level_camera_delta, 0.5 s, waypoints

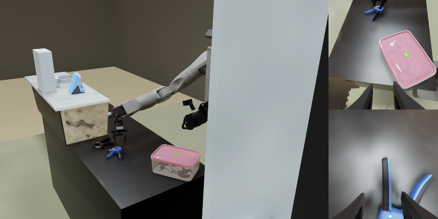R -285 858 1690, 12 85 -52, -98 1 -21, 47. L 104 561 1303, -51 64 57, 75 0 67, 26. Base. Head 0 55. Camera 937, 0 34 94, 100 0 0

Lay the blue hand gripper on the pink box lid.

R502550476499499500501 L500500500500500500501 B500500501 E500501
